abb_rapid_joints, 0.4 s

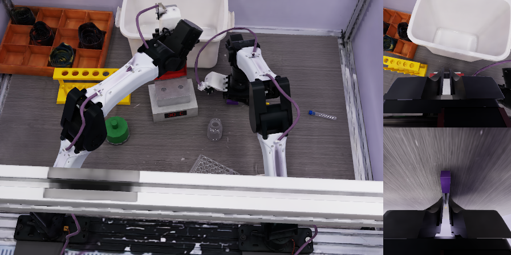R joints 12 139 115 -69 2 -76, 447 -241 13, -3 -4 -100, 100 -2 -3, 12. L joints -41 130 127 -44 -44 -36, 491 16 199, 82 20 -53, 23 -97 -1, 14. Camera -391 -88 1284, 50 2 -87, 5 -100 0
T_ROB_R: MoveAbsJ [12.5,138.8,115.2,-68.8,2.4,-76.2], vmax, fine, tool0;
T_ROB_R: g_MoveTo 12.2;
T_ROB_L: MoveAbsJ [-41.2,130.3,126.7,-43.9,-43.6,-36.1], vmax, fine, tool0;
T_ROB_L: g_MoveTo 14.1;

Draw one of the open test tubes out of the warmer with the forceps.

T_ROB_R: MoveAbsJ [12.5,138.7,115.0,-68.6,2.4,-76.2], vmax, fine, tool0;
T_ROB_R: g_MoveTo 0.0;
T_ROB_L: MoveAbsJ [-39.1,135.2,135.9,-49.4,-39.6,-34.8], vmax, fine, tool0;
T_ROB_L: g_MoveTo 10.4;
